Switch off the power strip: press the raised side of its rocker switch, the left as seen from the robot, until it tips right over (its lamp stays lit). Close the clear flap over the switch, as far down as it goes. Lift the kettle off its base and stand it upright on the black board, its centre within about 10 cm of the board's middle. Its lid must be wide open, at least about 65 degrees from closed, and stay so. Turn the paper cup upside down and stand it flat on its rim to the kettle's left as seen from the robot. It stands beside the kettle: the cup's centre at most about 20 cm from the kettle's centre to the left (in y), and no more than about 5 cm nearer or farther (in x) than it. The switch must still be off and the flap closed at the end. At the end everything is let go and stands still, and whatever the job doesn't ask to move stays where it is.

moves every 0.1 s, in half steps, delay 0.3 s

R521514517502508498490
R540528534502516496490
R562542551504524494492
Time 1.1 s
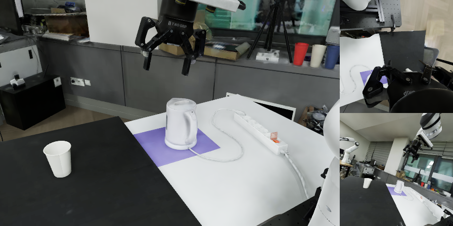C527 R497552393480597484410476465088e587464315

R556540547504522494500
R562542549506522492494
R564544551508524490494
R571548559508528490495
R560538547506522492500
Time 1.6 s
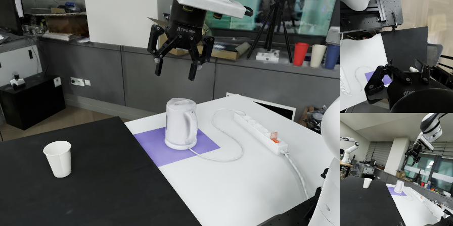C527 R504557399480597485406477474077e587464315

R562540547506524492494
R566542551508526490494
R573548557508528490495
R560540545506522492500
R562540547506522492494
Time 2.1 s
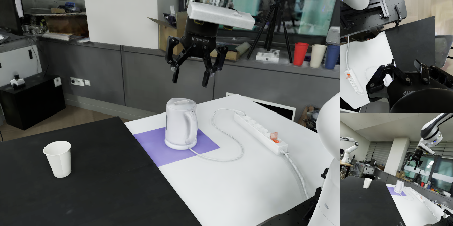C527 R513564407483598491403482487065e585463316

R566542551506524490494
R573548557508528490495
R560540545506522492500
R562542545506522492494
R566542549506524490494
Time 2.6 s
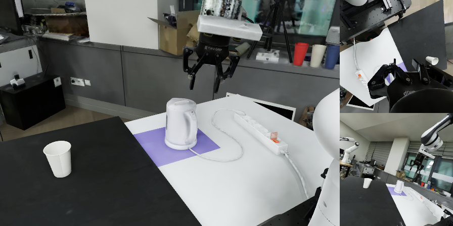C527 R524571416486599496401486501059e582462319

R574546555508528490500
R562538543506522490500
R562540543506522490495
R566542547506524490495
R574548555506528490495
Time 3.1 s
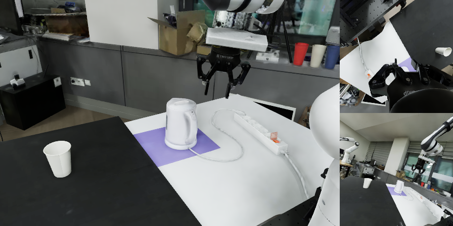C527 R534578425489599500402489514053e579462324

R560540543504522492500
R562542545504522492494
R564542549506524490494
R571544557506526490494
R558534547504520492500
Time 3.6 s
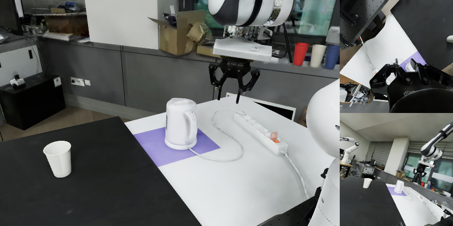C527 R544585432493600503404492527047e577461331

R560536551504522492494
R564538555504524492494
R571542561506526490500
R558536551504520492500
R558538553504522492494
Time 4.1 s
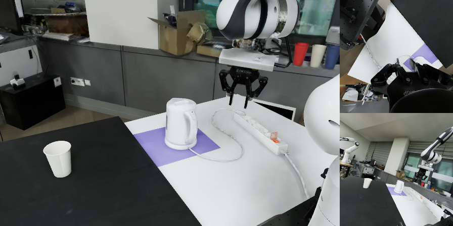C527 R554592440498600507409495540036e575461340

R562540555504524492494
R569544561506526490495
R558536551504520492500
R560540551504522492494
R562540555504524492494
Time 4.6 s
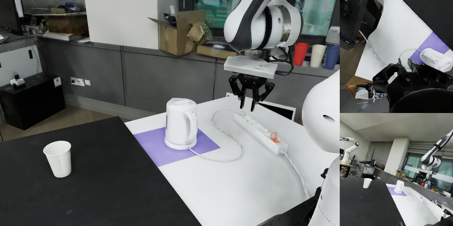C527 R564598448503600509415498553029e575463350

R569544561506526490494
R556536551506520492500
R558540553504520492494
R562542555504522492494
R569544561506526492495
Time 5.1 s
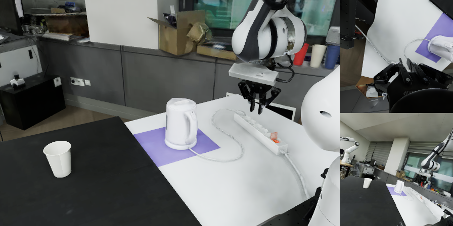C527 R575605457509599510423500564023e575466361

R558536551506520492500
R560540551506522492494
R562542553506522492494
R567544559506526492500
R554536549504520492500
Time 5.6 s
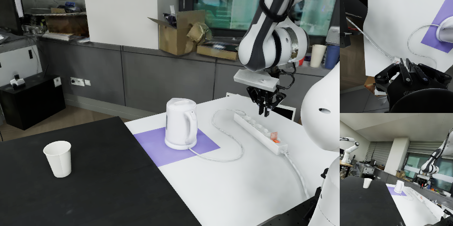C527 R584612465514598511433501574016e575471372

R556540553504520492489
R557542557506522490489
R565546561506524490491
R552538550504518492500
R554540553504520492500
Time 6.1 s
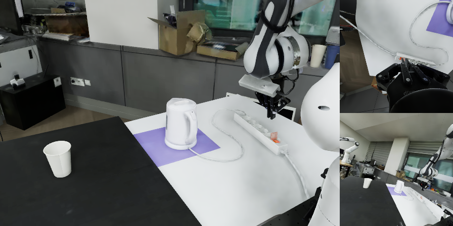C527 R595619473518598511444501583000e575477381

R558542555506522492500
R565544561506526490500
R552536548506520492500
R542544544504516494500
R532548536504514496500
